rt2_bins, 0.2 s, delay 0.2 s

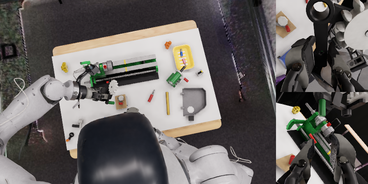R 247 -22 175, 79 60 12, 35 -61 71, 25. L 330 44 219, -20 -78 -59, -42 -48 77, 17. Camera 155 -49 1361, 14 -3 -99, -20 -98 0

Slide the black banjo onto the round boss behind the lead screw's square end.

0 128 130 129 128 128 128 205 128 128 128 128 128 128 255
